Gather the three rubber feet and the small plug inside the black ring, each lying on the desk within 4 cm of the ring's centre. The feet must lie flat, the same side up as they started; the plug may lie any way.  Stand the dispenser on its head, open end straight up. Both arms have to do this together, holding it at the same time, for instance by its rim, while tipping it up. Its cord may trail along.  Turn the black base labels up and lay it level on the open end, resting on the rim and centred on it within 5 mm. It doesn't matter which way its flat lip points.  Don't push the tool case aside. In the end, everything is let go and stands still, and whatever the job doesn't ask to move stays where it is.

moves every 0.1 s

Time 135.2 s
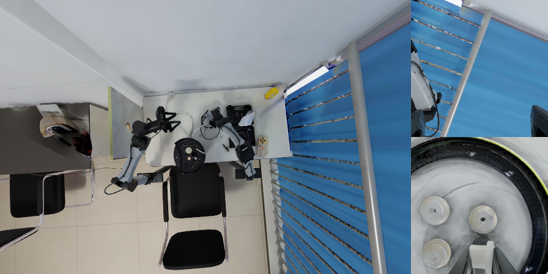C587 R513797303469593522557500582017 L464693288594502533489408538076

R499503498499499499511
R499503498499499499509
R499496499
R500500500500500500500
hold
R500499500
R500498499
R500497499
R501497499
R501493499
R501489499501499501500
R500484499
R500479499
R500473499501499505500
R500467499500499508500
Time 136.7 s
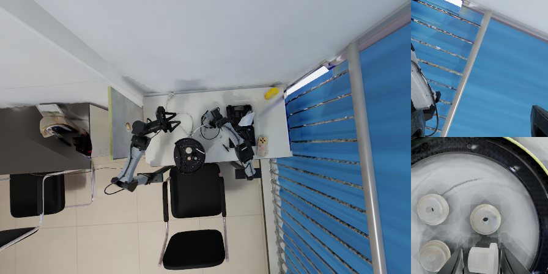C587 R513799302470593520557501582027 L464693288594502533489408538076

R501461501497499513500
R500456502495499516500
R503449508495500519500
R503443514496501521500
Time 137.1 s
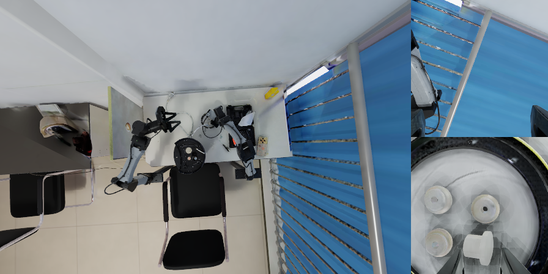C587 R515796302461591513558513580027 L464693288594502533489408538076

R502440517497501523500
R502441516497501523500
R501446513497501521500
R501451511496500520500
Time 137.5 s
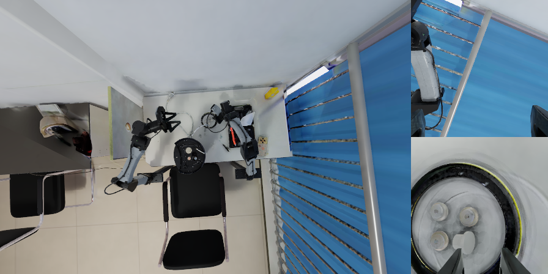C587 R517786308446584511558527577027 L464693288594502533489408538076

R498461506498499515500
R496470502499499511500
R496479498499498507500
R497481498500498505500
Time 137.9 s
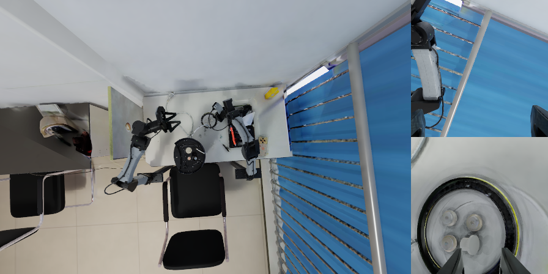C587 R518782309440580510556533576027 L464693288594502533489408538076

R497482499501499505500
R497481501501499505500
R497481501502499505500
R497481501502499504500
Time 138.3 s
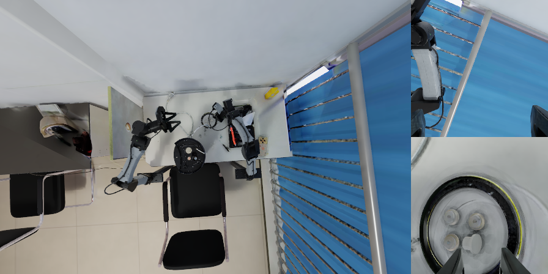C587 R517782309440579509556534576027 L464693288594502533489408538076

R497482501502498504500
R498482501502499504500
R498481502502499504500
R498482502502499504500
R498482502502499504500
R498482502502499504500
R498481501502498504500
R498481502502499504500
R498482502502499504500
R498484502502499504500
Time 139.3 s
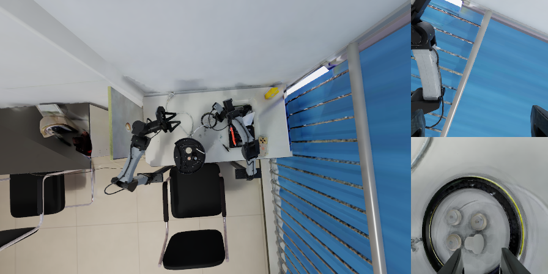C587 R517782309439579508555534576027 L464693288594502533489408538076

R498484502502499504500
R498484502503499503500
R499484502503499503500
R499484502503499503500
R499484503503499503500
R499484503503499503500
R499484503503499503500
R499484503503499503500
R499484503503499503500
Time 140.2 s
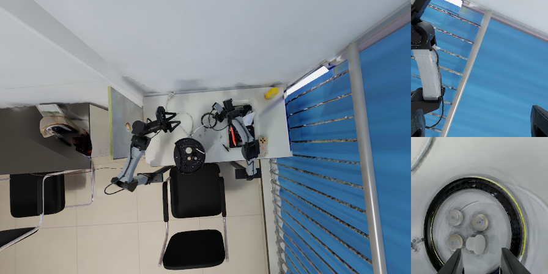C587 R517781309439579508555535576027 L464693288594502533489408538076

R499485503503499503500
R500486502502499502500
R501489501
R501490501
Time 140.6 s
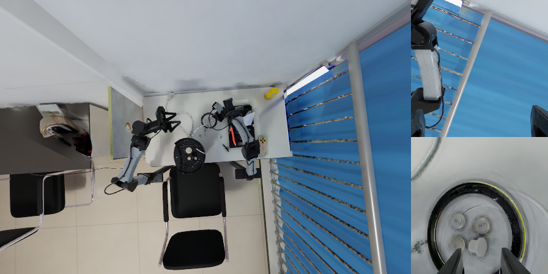C587 R516780309437578508554535576027 L464693288594502533489408538076

R501492500
R501493500
R501493501
R501493501
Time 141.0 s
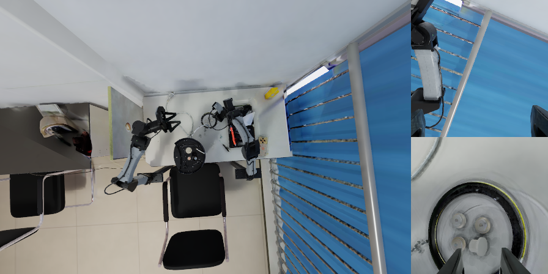C587 R516780309438578508554536576027 L464693288594502533489408538076

done
